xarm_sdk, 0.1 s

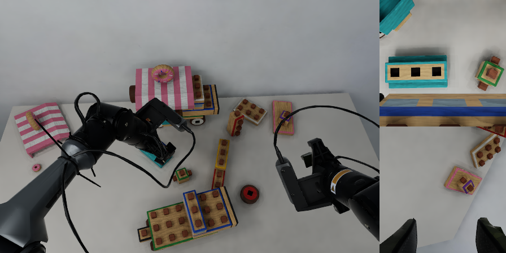R 252 -254 246, 61 -4 -79, 75 37 56, 45. L 374 83 172, 31 -27 -91, -72 -70 -4, 95. Camera 14 15 800, 54 -3 -84, -5 -100 0
right.set_servo_cartesian([252.5, -254.3, 246.0, 145.0, 14.6, 106.1])
right.set_gripper_position(381)
left.set_servo_cartesian([373.8, 83.3, 172.5, -177.7, -24.1, -46.7])
left.set_gripper_position(813)

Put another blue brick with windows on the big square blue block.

right.set_servo_cartesian([252.7, -254.1, 246.1, 144.9, 14.6, 106.1])
right.set_gripper_position(389)
left.set_servo_cartesian([359.1, 59.4, 192.1, -176.8, -24.7, -51.3])
left.set_gripper_position(465)
